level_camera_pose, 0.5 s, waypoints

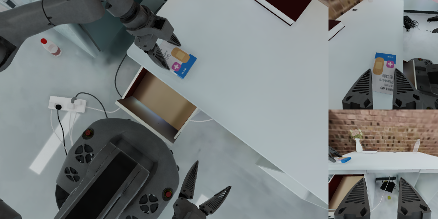R 159 849 -118, 57 35 74, 79 0 -61, 119. L 29 852 287, 50 84 -23, -41 0 -91, 83. Camera 890, 0 99 12, 100 0 0
R540712221557535574579500439119 L507713322550584477459500409083

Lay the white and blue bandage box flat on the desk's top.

L508714323550583477459500409079
